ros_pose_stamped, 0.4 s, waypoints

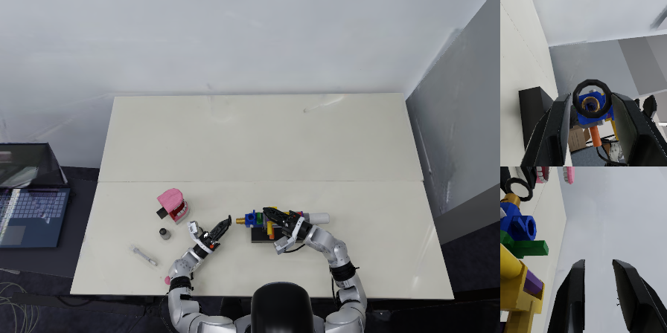R 323 14 198, 51 86 -7, 0 8 100, 22. L 330 136 84, 69 -69 24, -25 8 96, 33. Camera -9 57 1138, 45 0 -89, -2 -100 -1
right_pose: {position: {x: 0.3229, y: 0.0136, z: 0.1975}, orientation: {x: 0.177, y: 0.711, z: 0.653, w: 0.192}}
right_gripper: {position: 0.0217}
left_pose: {position: {x: 0.3299, y: 0.1359, z: 0.0840}, orientation: {x: 0.583, y: 0.200, z: 0.344, w: 0.708}}
left_gripper: {position: 0.0327}

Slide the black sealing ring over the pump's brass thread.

right_pose: {position: {x: 0.3235, y: 0.0142, z: 0.1985}, orientation: {x: 0.176, y: 0.711, z: 0.654, w: 0.192}}
right_gripper: {position: 0.0212}
left_pose: {position: {x: 0.3274, y: 0.1240, z: 0.0836}, orientation: {x: 0.582, y: 0.197, z: 0.337, w: 0.713}}
left_gripper: {position: 0.0000}
